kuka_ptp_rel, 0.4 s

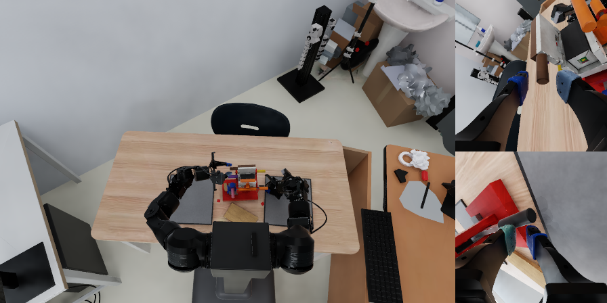R joints 37 18 -11 31 65 1 -64, 338 -138 45, 20 60 -77, -43 -66 -62, 8. L joints -45 -35 59 59 15 -20 -50, 364 37 203, 30 -92 -26, -71 -3 -71, 30. Camera -111 17 1246, 47 2 -88, 2 -100 -2

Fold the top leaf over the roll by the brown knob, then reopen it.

L: PTP_REL {A1 0.68, A2 -3.25, A3 -0.49, A4 1.88, A5 -0.52, A6 -0.25, A7 -1.34}
L: GRIP(30.2)
